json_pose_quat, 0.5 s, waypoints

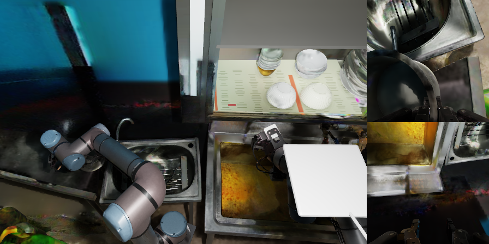R 308 57 487, 68 43 -60, -39 90 20, 44. L 91 844 138, 15 0 -99, -99 -3 -15, 11. Camera -303 106 1340, 55 24 -80, 37 -93 -2
{"right": {"position": [0.308, 0.057, 0.487], "rotation": [0.410, -0.138, 0.884, 0.178], "gripper": 0.044}, "left": {"position": [0.091, 0.844, 0.138], "rotation": [0.053, -0.715, 0.695, -0.052], "gripper": 0.011}}

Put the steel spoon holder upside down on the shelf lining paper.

{"right": {"position": [0.266, 0.179, 0.351], "rotation": [0.208, -0.091, 0.939, 0.259]}, "left": {"position": [0.155, 0.667, 0.168], "rotation": [0.010, -0.436, 0.900, -0.019], "gripper": 0.000}}
